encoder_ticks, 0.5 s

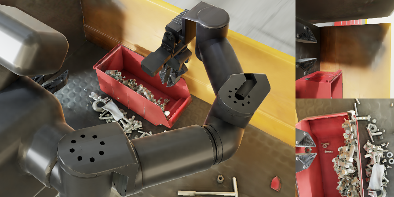R joints -82 -29 85 -76 14 -39 78, 475 -63 112, 2 12 -99, 7 99 12, 12. L joints 56 17 -5 -128 6 -19 17, 300 236 101, 99 3 -14, 3 -100 0, 34. Camera -128 -453 1012, 46 36 -81, 62 -79 0
1113,1714,3013,1180,2212,1601,2935,12,2688,2244,1990,594,2114,1836,2241,34

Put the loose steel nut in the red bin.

1205,1760,3016,1256,2331,1596,2832,30,2688,2244,1990,594,2114,1836,2241,34
